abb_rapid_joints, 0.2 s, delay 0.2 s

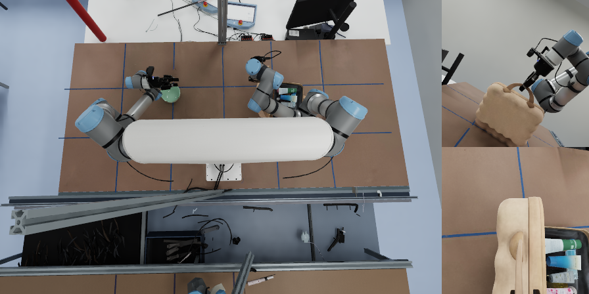R joints 43 -43 123 -143 96 59, 473 -246 335, 21 -36 -91, -13 -93 34, 20. L joints -56 -121 -52 -249 -125 -77, 499 298 297, -1 -100 0, -87 1 50, 57. Camera -175 29 1620, 18 0 -98, -3 -100 0
T_ROB_R: MoveAbsJ [43.0,-43.3,123.0,-142.6,96.3,58.8], vmax, fine, tool0;
T_ROB_R: g_MoveTo 19.6;
T_ROB_L: MoveAbsJ [-55.9,-121.4,-52.4,-249.4,-125.4,-76.5], vmax, fine, tool0;
T_ROB_L: g_MoveTo 56.6;

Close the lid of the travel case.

T_ROB_R: MoveAbsJ [60.6,-73.2,138.8,-117.4,115.6,52.2], vmax, fine, tool0;
T_ROB_R: g_MoveTo 20.0;
